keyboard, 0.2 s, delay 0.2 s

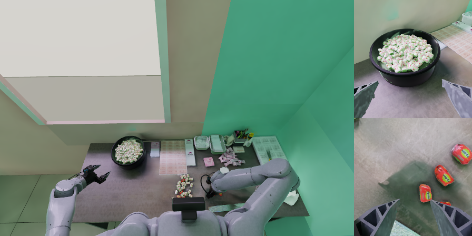R 245 1166 304, 1 100 2, 76 -2 65, 39. L -457 1018 405, 40 58 71, 87 2 -49, 83. Camera 1220, 0 77 63, 100 -1 0

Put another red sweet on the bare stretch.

R> a35 f1 s10 e5 x1
